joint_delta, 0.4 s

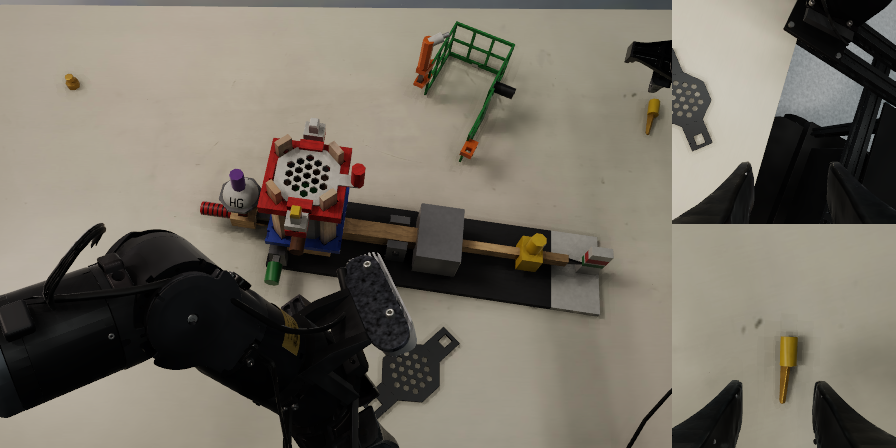R joints -14 126 -99 -1 47 3, 503 -428 84, 34 -12 -93, -30 -95 1, 40. L joints -60 76 -55 -34 53 26, 71 -12 207, -18 -56 -81, -90 -24 37, 41. Camera -4 23 705, 44 -2 -90, -1 -100 1

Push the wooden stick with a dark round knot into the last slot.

R487515492508507489499 L601655519434374892499
